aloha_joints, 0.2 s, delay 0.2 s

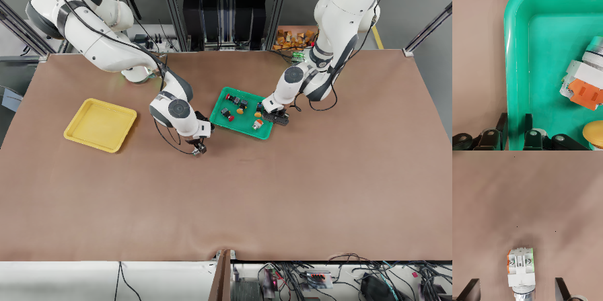R joints 8 36 32 -108 -28 137 -79, 491 -137 64, 0 0 -100, 71 71 0, 70. L joints -23 15 -14 -151 14 166 -29, 327 262 27, 0 -1 -100, -35 -94 1, 16. Camera 828 26 939, -34 -2 -94, 0 100 -2
[-0.403, 0.257, -0.239, -2.628, 0.247, 2.901, -0.511, 0.19, 0.135, 0.636, 0.553, -1.886, -0.483, 2.389, -1.376, 0.83]

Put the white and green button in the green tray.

[-0.399, 0.251, -0.243, -2.641, 0.245, 2.903, -0.505, 0.01, 0.162, 0.702, 0.522, -1.860, -0.515, 2.424, -1.376, 0.83]
